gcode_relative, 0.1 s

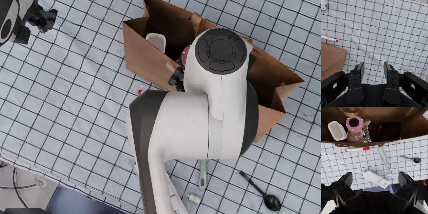R 451 -30 360, -1 -1 -100, -12 -99 1, 85. L 460 352 343, 0 0 -100, -21 98 0, 38. Camera 235 -37 1350, 17 8 -98, 41 -91 0

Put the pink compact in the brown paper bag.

T1 G91 G1 X-2.8 Y-1.4 Z0.0
T2 G91 G1 X0.0 Y0.0 Z0.0 A0.0 B0.0 C0.0 S38.1
